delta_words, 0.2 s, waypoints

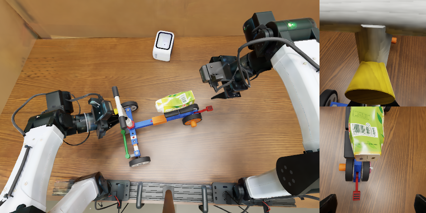R 137 486 271, -53 85 6, -24 -22 95, 79. L -152 549 195, 84 43 32, 37 -2 -93, 14. Camera 748, -4 92 38, 100 5 0

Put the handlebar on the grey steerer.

R tipaway 0 open 1 L left 6 up 1 near 2 tipaway 1 cw 1 close 14
